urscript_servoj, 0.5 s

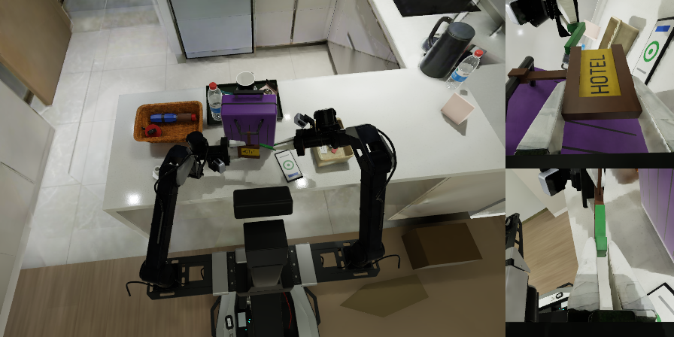R joints 10 123 -67 -8 65 -25, 395 -98 185, 12 94 -31, 90 -23 -37, 10. L joints -19 149 -70 -77 -75 72, 412 29 144, -6 -100 1, -39 2 -92, 58. Camera -141 27 1065, 46 -3 -89, -10 -100 -2
servoj([0.1717, 2.1537, -1.1749, -0.1395, 1.1298, -0.4419]) # right
rq_move(229) # right
servoj([-0.3258, 2.5923, -1.2137, -1.3428, -1.3136, 1.2536]) # left
rq_move(106) # left

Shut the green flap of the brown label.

servoj([0.2574, 2.2275, -1.1716, -0.1535, 1.0380, -0.4433]) # right
rq_move(255) # right
servoj([-0.3245, 2.5922, -1.2137, -1.3435, -1.3176, 1.2492]) # left
rq_move(210) # left
